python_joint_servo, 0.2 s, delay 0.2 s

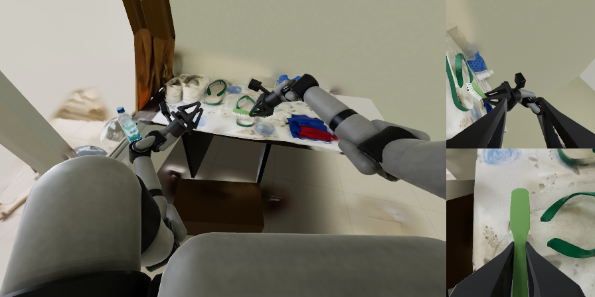R joints -44 15 -26 -69 -4 30 -65, 674 -51 63, 22 63 -74, 95 -31 1, 14. L joints 0 0 27 -100 70 68 -38, 594 158 140, 62 -69 38, -47 7 88, 41. Torso joints 200. Base. Camera 64 61 482, 69 1 -72, 2 -100 0
right.servo_j([-0.761, 0.267, -0.445, -1.198, -0.068, 0.517, -1.141])
right.gripper.move(0.014)
left.servo_j([0.001, -0.003, 0.472, -1.742, 1.224, 1.186, -0.668])
left.gripper.move(0.041)
torso.move(0.200)
base.move(0.000, 0.000, 0.000)

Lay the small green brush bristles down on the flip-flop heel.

right.servo_j([-0.758, 0.266, -0.445, -1.195, -0.069, 0.516, -1.141])
right.gripper.move(0.000)
left.servo_j([0.001, -0.003, 0.470, -1.742, 1.225, 1.185, -0.668])
left.gripper.move(0.043)
